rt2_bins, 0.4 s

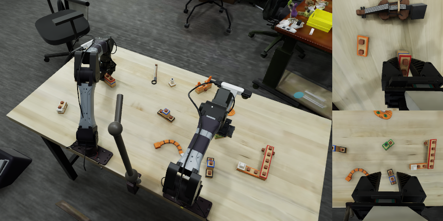R 247 -252 202, 44 -3 -90, 0 -100 4, 50. L 418 470 33, 3 25 -97, 96 -28 -4, 31. Camera -382 -345 1064, 56 29 -78, 47 -88 0

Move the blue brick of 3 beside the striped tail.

0 128 128 128 128 128 128 116 92 53 134 114 130 57 254
